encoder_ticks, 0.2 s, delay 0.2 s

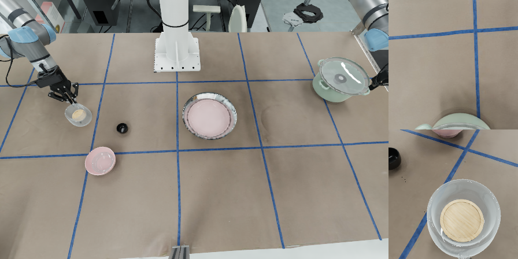R joints 27 -111 105 -24 89 48, 359 -493 59, 41 19 -89, 42 -91 0, 10. L joints -89 -86 -100 -82 -131 4, 446 834 234, -6 9 -99, -6 -99 -9, 87. Camera 857 24 807, -41 6 -91, 6 100 3
2359,785,3248,1774,3055,2590,10,1034,1071,915,1114,560,2096,87

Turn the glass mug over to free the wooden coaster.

2303,787,3303,1658,2967,2760,0,1034,1071,915,1114,560,2096,87
